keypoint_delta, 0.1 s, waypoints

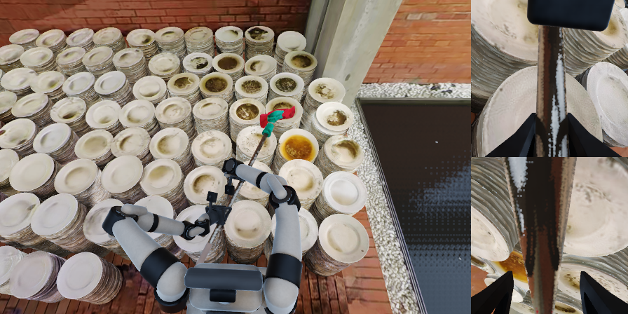R 30 1125 610, 46 86 23, -84 35 41, 51. L -44 1140 447, 63 52 57, 77 -50 -40, 22. Camera 1766, -1 84 54, 100 1 0

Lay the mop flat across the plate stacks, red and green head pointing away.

R500504500468512519535484486 L499500501482511510516489492
